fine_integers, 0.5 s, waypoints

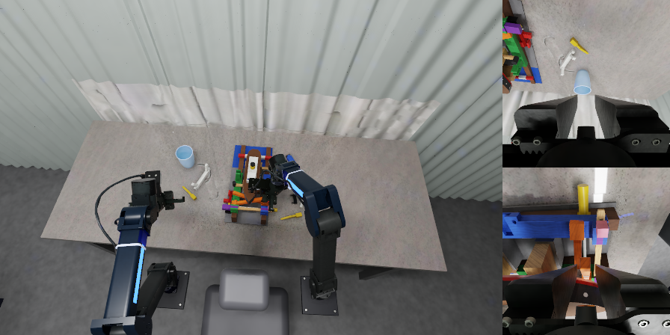R 334 -59 139, -8 40 -91, -99 5 11, 23. L 253 288 311, 57 8 -82, -13 99 1, 24. Camera -82 -27 1173, 47 2 -88, 4 -100 0
33391,-5916,13886,-19523,21069,5218,2312,25250,28820,31097,-1604,25288,582,2356

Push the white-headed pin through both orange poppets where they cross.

33727,-6746,17367,-19469,21228,5210,2383,25221,28826,31078,-1615,25301,573,2385
